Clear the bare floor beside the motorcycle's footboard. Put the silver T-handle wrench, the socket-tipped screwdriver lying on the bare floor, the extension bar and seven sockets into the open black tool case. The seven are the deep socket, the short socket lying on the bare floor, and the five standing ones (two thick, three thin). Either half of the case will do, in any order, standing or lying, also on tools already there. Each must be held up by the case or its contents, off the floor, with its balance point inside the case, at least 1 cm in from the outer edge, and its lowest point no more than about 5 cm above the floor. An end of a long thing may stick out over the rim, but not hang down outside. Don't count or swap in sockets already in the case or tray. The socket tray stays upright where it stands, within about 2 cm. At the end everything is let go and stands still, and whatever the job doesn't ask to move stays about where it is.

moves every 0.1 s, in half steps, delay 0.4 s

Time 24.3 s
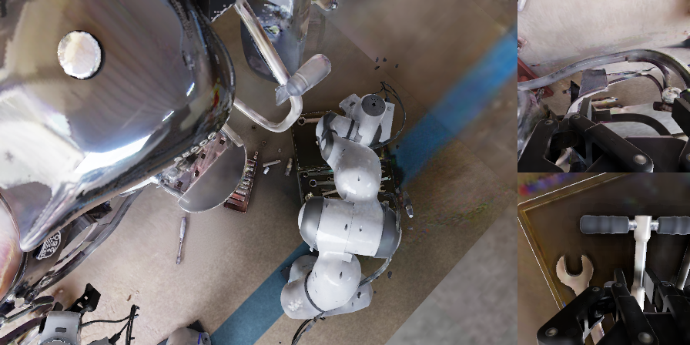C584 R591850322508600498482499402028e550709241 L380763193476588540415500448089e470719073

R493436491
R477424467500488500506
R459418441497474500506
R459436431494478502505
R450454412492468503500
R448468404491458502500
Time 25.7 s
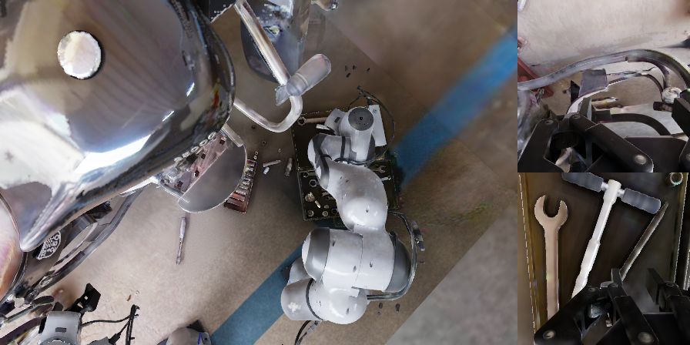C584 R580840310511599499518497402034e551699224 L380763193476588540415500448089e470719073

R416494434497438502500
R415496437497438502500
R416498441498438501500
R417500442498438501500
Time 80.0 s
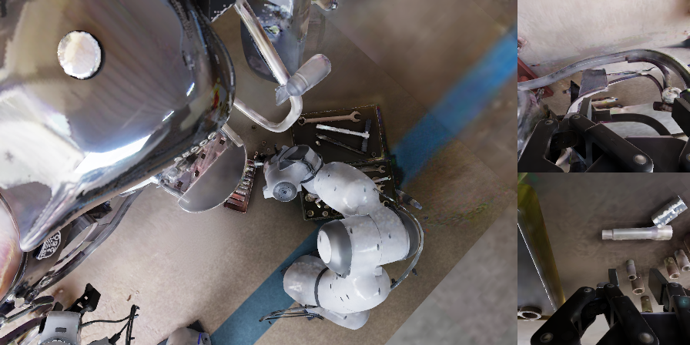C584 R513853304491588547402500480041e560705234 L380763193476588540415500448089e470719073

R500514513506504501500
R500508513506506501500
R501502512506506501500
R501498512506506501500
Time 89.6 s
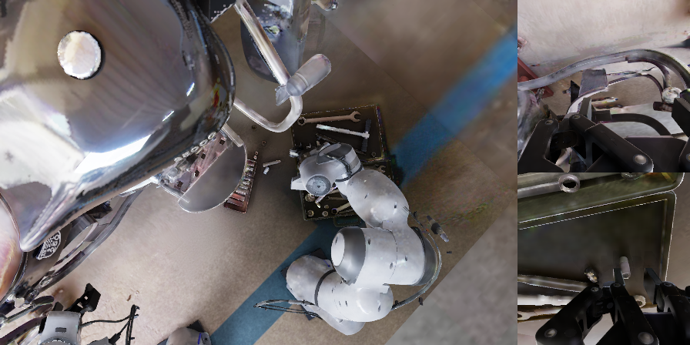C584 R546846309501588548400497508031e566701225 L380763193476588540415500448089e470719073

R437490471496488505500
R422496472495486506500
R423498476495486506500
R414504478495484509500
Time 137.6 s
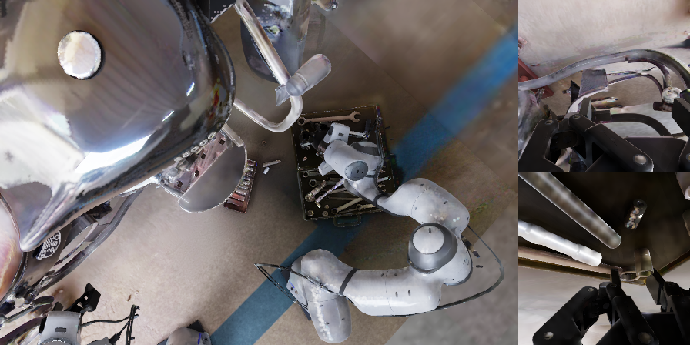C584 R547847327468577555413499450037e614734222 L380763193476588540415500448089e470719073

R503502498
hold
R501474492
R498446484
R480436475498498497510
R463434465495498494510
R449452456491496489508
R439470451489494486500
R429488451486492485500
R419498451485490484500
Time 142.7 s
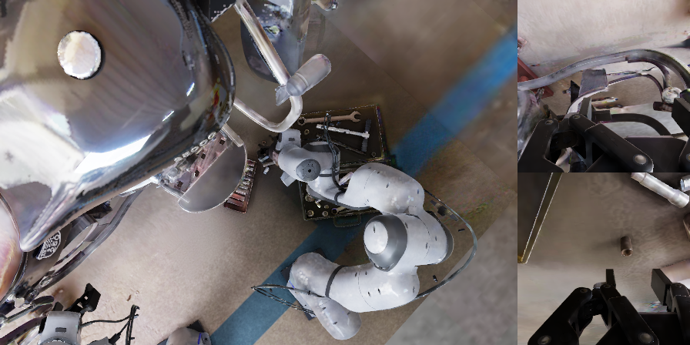C584 R509842311467586538424500435047e585714233 L380763193476588540415500448089e470719073

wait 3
R500520503
R498540507
R492540506
R485546509
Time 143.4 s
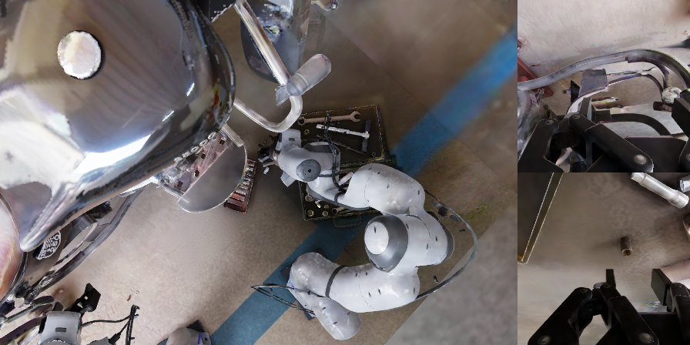C584 R509842311467587538424500435047e586714233 L380763193476588540415500448089e470719073

R481546515499502508500
R482538519499502508500
R480538520499502508500
R483536521501502507500
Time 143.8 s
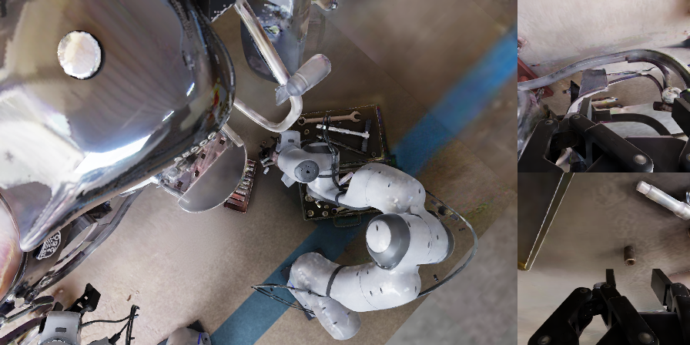C584 R511846310470588538424503435047e587716234 L380763193476588540415500448089e470719073

R482536519501502507500
R481532518501502507500
R482532516499502506500
R482534516
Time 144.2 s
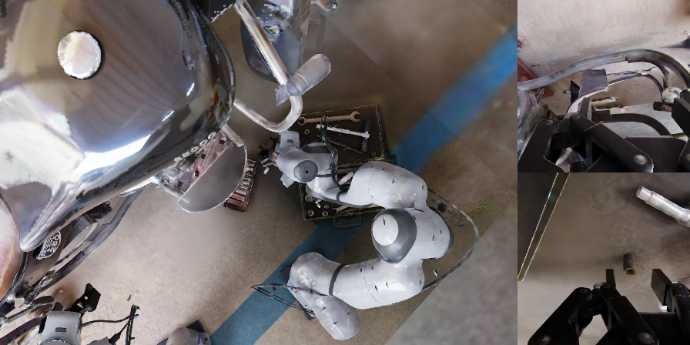C584 R510850310470588538424502435047e591720236 L380763193476588540415500448089e470719073

R482536516
R482534516
R483528513
R484524512499502506500
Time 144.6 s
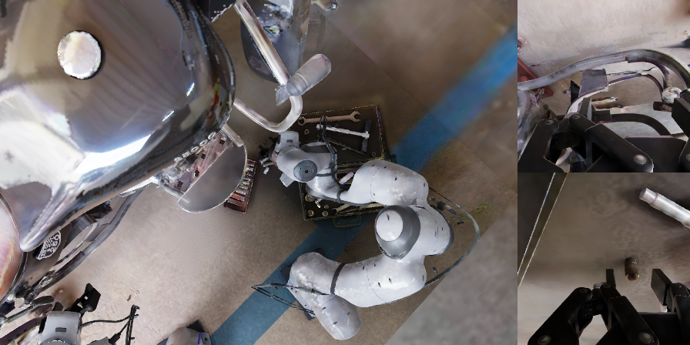C584 R510852311469587538424501435047e593724238 L380763193476588540415500448089e470719073

R484520512
R487520513
R487518513
R486518511
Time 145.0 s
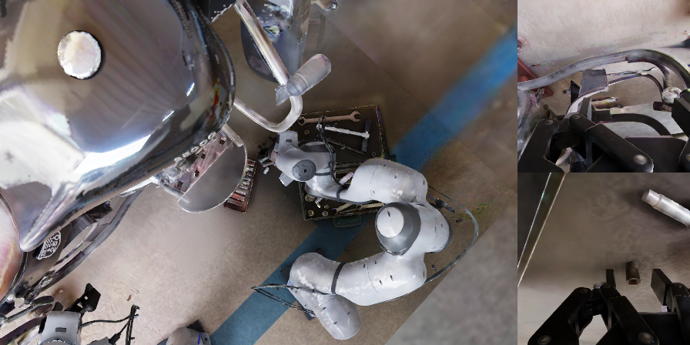C584 R509854312469587538424501435047e594726239 L380763193476588540415500448089e470719073

R487518510
R486520508
R486520508
R486520508
R487520510
R487518510
R487516510501502504460
R489512509501502504460
R491512507500502503460
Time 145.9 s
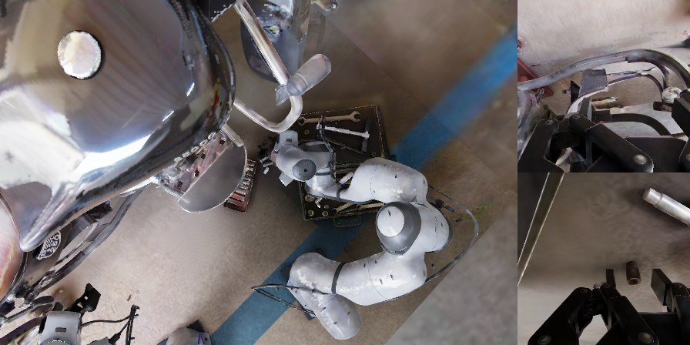C584 R509854312469587538424501435047e594726240 L380763193476588540415500448089e470719073

R491512507500500503466
R492510506500500503476
R492510506500500503484
R492510506500500503484
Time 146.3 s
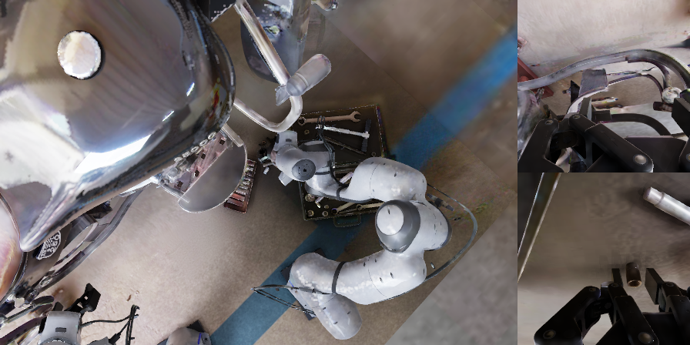C584 R508855312469587538424501435028e594727241 L380763193476588540415500448089e470719073

R492510506500500503484
R492510506
R492510506
R492510503
R494510502
R496510498
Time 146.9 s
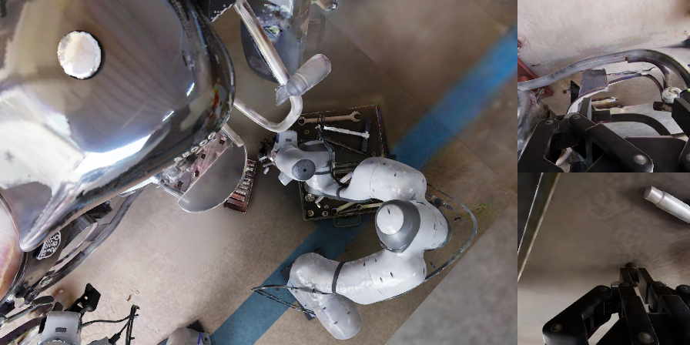C584 R508855313469587538424501435016e594728241 L380763193476588540415500448089e470719073

R498510497
R498510497
R498510497
R498510497
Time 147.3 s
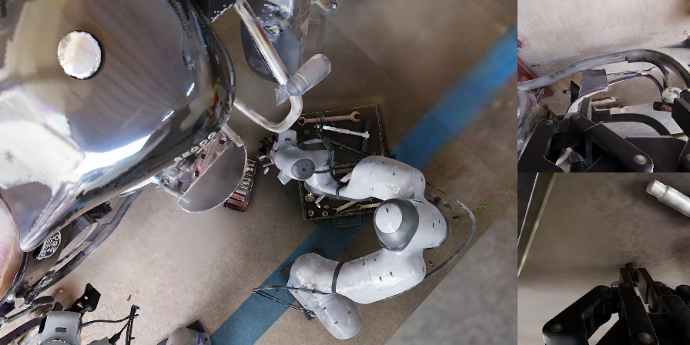C584 R508855314468587539424501435016e594727241 L380763193476588540415500448089e470719073

R498510497
R498510497
R498510497
R504470492
R509432488500500500490
R521406481
R537390476502502496490
R570404466503510490490
R598426457501516489490
R606448451500520490490
R612468451497524492490
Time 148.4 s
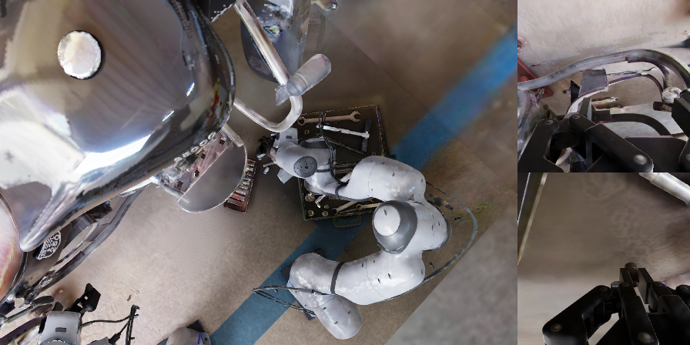C584 R506850315465586538423497436016e592724239 L380763193476588540415500448089e470719073

R610480453496526495490
R607486455496526495490
R605488456498526497490
R604490458498526497490
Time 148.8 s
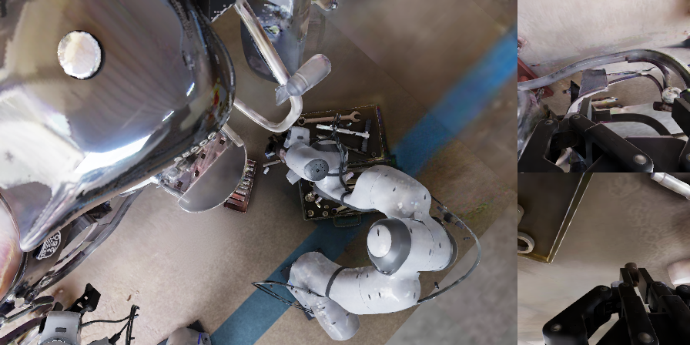C584 R517840314469585542419500441016e587712229 L380763193476588540415500448089e470719073

R601490457499526498490
R599490458499526498490
R599490461498526497490
R597490462498524497490
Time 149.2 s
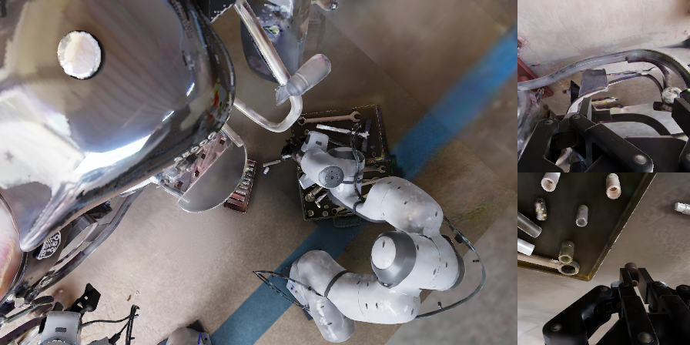C584 R533839311476586545412500452016e588709221 L380763193476588540415500448089e470719073

R597492462498524497490
R596492461498524497490
R591492460496524498490
R577500463497520500490
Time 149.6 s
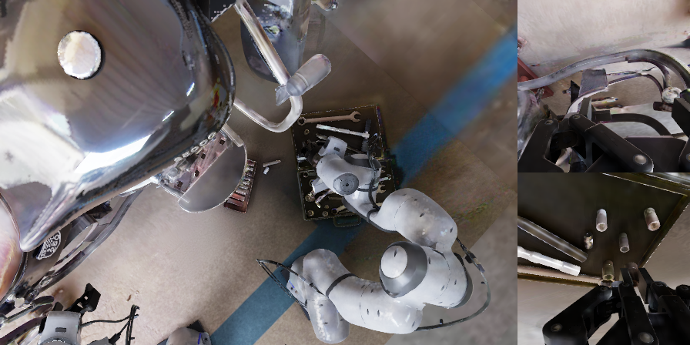C584 R548839309481586548407499465016e592708214 L380763193476588540415500448089e470719073

R561508465496514498490
R548514468496510498490
R536516472497508500490e514504479
R523518477e525512480
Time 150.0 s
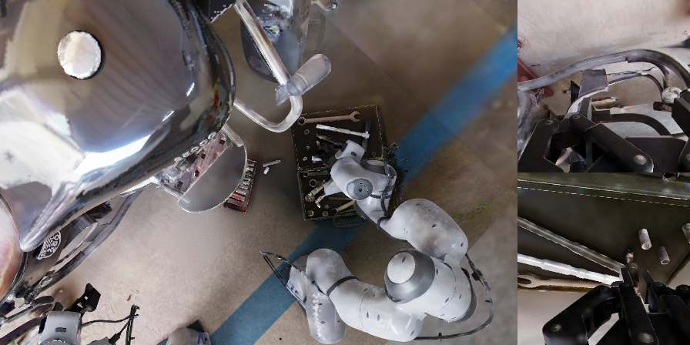C584 R563839307487586550403499476016e594707209 L380763193476588540415500448089e470719073

R514520482
R507522487
R504522489
R504520492
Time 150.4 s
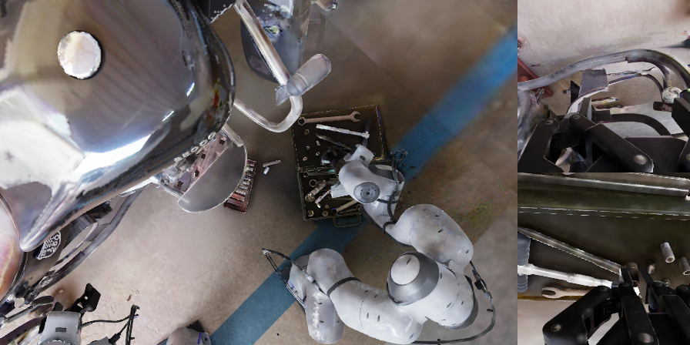C584 R570841305490587549402500481016e596708207 L380763193476588540415500448089e470719073

R505520494
R506516495
R505508496
R505502496
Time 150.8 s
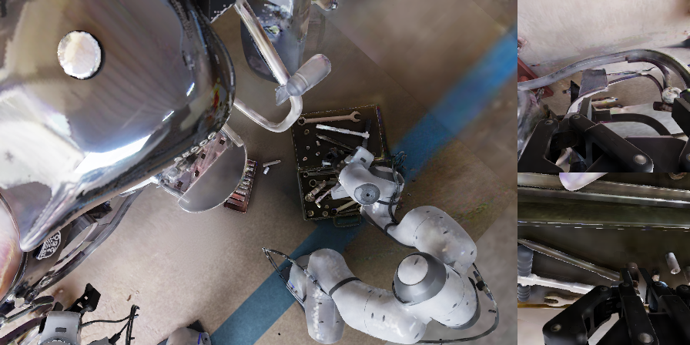C584 R571844303491587549402500482016e600711206 L380763193476588540415500448089e470719073

R505498496
R506496495
R506496495
R505496494
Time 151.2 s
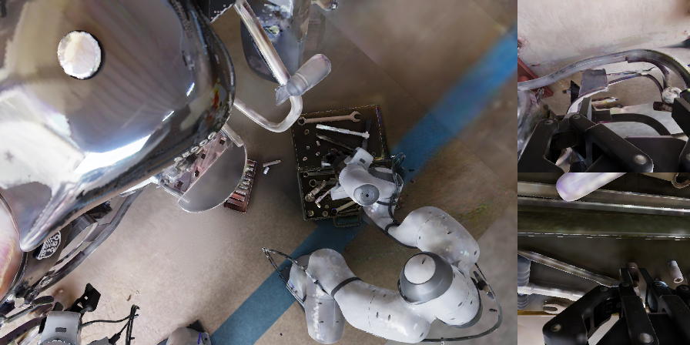C584 R571847303490587549402499482016e603713206 L380763193476588540415500448089e470719073

R504496495500500497519
R504496495500500497519
R504496495500500497519
R504496495500500497511
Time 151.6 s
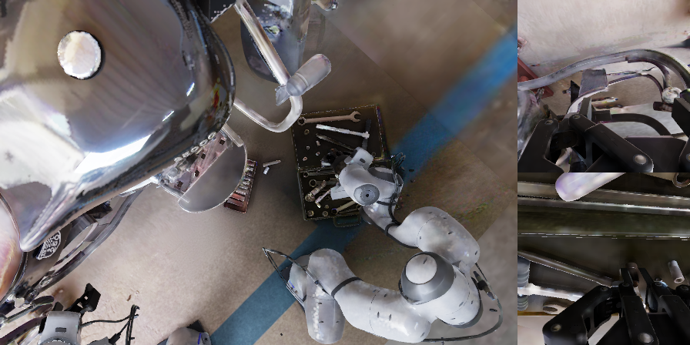C584 R571847303490587549402499482016e604714206 L380763193476588540415500448089e470719073

R504496495
R504496495
R501496494
R498498494
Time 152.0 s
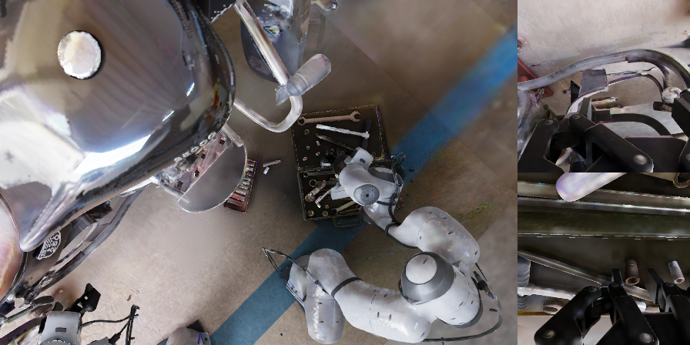C584 R571847303490587549402499482034e604714206 L380763193476588540415500448089e470719073

R497498492
R495500494
R497500492
R497500492
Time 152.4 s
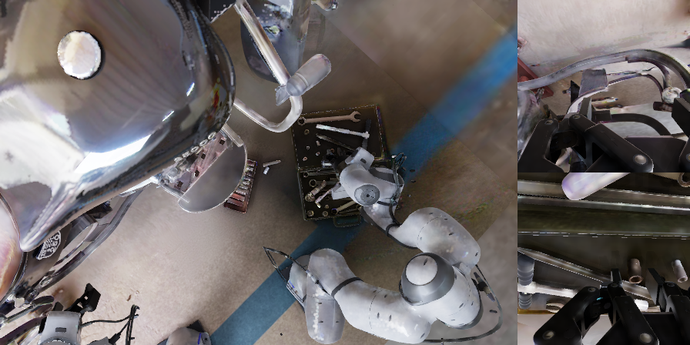C584 R572847304491587549402500483035e604714205 L380763193476588540415500448089e470719073

R495500491
R495500491
R495500491
R495500491
R494500492
R497500492
R498500494
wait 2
R494472492
R487444487
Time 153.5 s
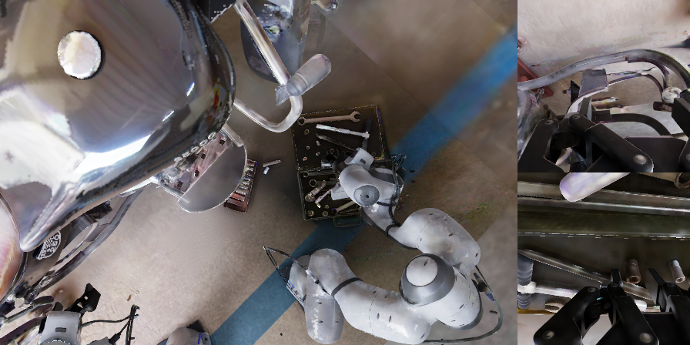C584 R572847303491587549402500483035e604714205 L380763193476588540415500448089e470719073

R468438482499488498511
R455442474496476495511
R449460474495462491509
R446472479496454488500
R446482486495450486500
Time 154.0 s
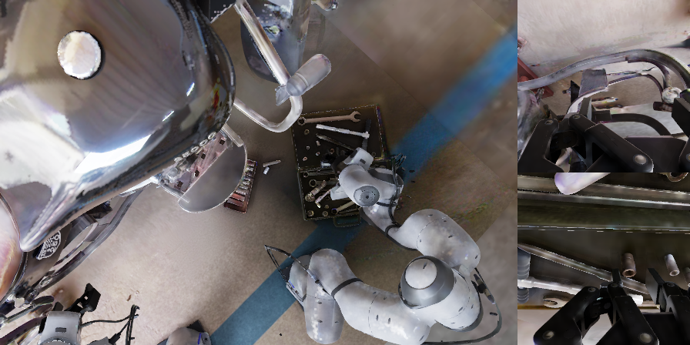C584 R570843303489586550402499482036e602712204 L380763193476588540415500448089e470719073

R447484493496448488500
R448480502499448488500
R449474512501446489500
R451474512504444489500
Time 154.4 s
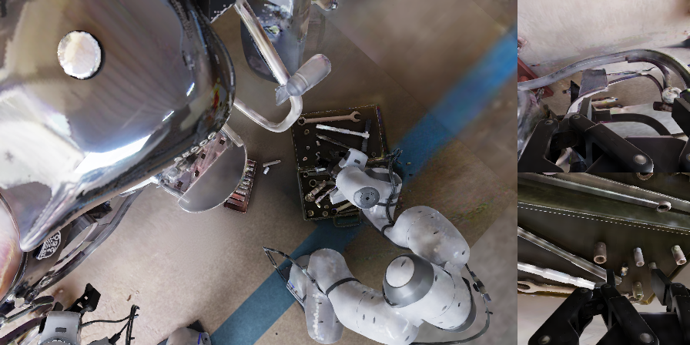C584 R562839299482587546406500465046e591705207 L380763193476588540415500448089e470719073

R452478510503446490500
R449482506501448494500
R448486505499448496500
R445490504499448496500
